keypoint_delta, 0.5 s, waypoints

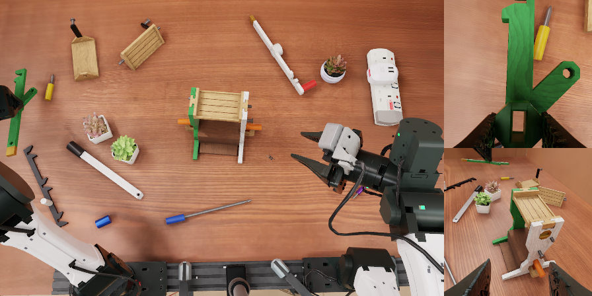R 137 635 200, -82 34 45, 43 -14 89, 40. L -489 779 344, 10 92 38, 97 -18 16, 30. Camera 880, -1 95 30, 100 1 0

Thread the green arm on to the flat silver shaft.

R460507507496496495497490504 L558469495494503484555499487
